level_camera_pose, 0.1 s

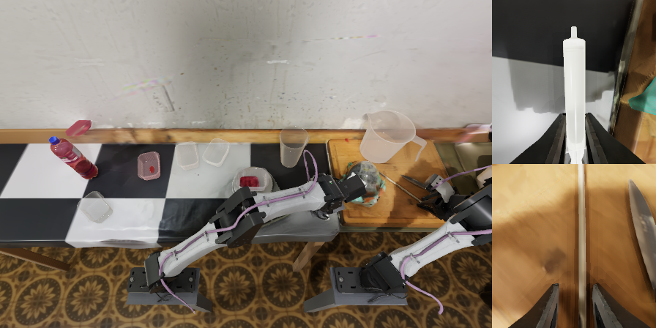R 586 830 357, -39 82 41, 74 1 67, 26. L 250 840 352, 19 94 30, 96 -24 16, 15. Camera 883, -1 85 53, 100 2 0
R647708339461582541574501567026 L562710338519594530596476516015

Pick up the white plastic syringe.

R647708339461582541574501567027 L563707339521593530595474516010
